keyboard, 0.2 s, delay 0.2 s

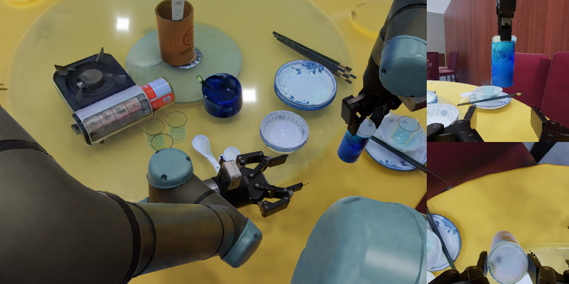R 307 647 528, -1 100 -1, -91 -1 -41, 50. L 177 755 483, 92 8 38, 38 0 -93, 68. Camera 881, 2 80 60, 100 -2 0

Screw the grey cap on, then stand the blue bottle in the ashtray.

R> a1 r2 w1 x40 L> a2 x1
